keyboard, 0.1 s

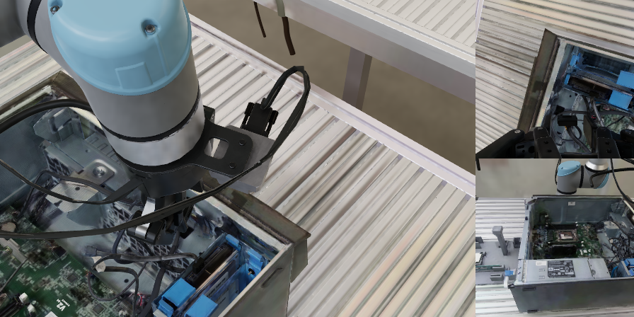R -54 500 394, 5 95 30, -36 30 -88, 39. Camera 729, 0 74 67, 100 0 0

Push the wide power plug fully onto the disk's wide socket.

> x39
